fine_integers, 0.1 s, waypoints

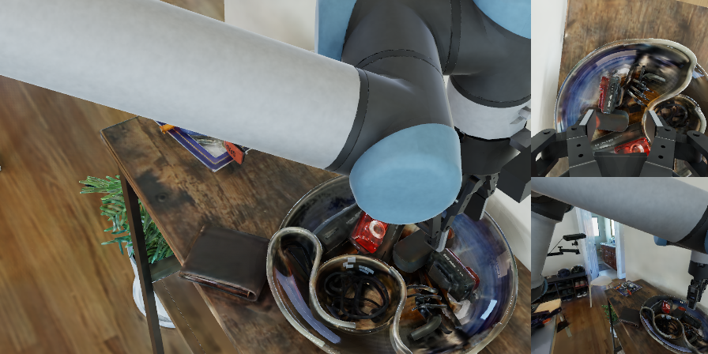R 670 -227 141, 0 0 -100, -98 -22 0, 52. Camera 228 -611 809, 33 59 -74, 87 -49 0
66959,-22652,14132,-24491,19647,53,5239

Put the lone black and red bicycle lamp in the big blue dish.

66959,-22609,14562,-24438,19699,-1,5257
